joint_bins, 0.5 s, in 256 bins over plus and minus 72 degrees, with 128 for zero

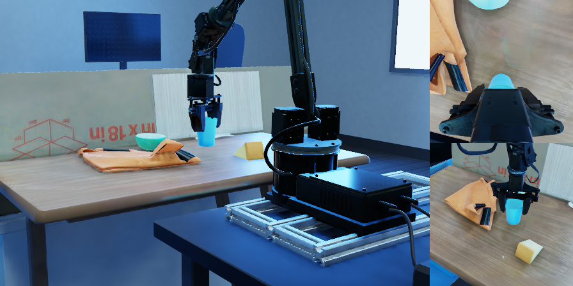R joints -6 14 17 1 59 -28, 318 -38 66, 0 0 -100, 36 -93 0, 42. Camera -547 520 218, 82 -55 -18, -56 -83 1

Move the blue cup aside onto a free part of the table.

126 131 124 128 130 128 166
